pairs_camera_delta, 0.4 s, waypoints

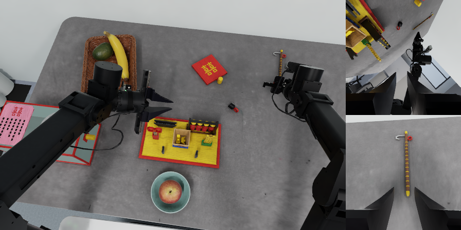R 405 -114 814, 16 -36 92, 97 22 -9, 32. L -12 -28 616, 90 5 44, 20 -93 -30, 15. Camera 765, 0 -38 -92

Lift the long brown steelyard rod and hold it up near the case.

R: position x=+11 y=-1 z=+8 rotation rx=+0.3 ry=+0.2 rz=-0.6 grip=-1 | L: position x=+0 y=+0 z=+0 rotation rx=-0.1 ry=+0.0 rz=+0.0 grip=+1
